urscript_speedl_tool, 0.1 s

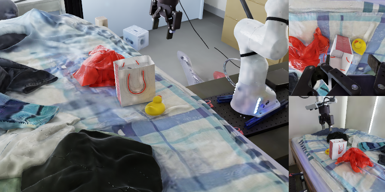R 65 475 1098, -12 99 1, 55 7 -83, 82. Camera 735, 0 56 83, 100 -1 0

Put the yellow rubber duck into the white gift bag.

speedl(in_tool([-0.085, 0.101, 0.003, 0.18, 0.43, -0.54]), a=5)
rq_move(29)
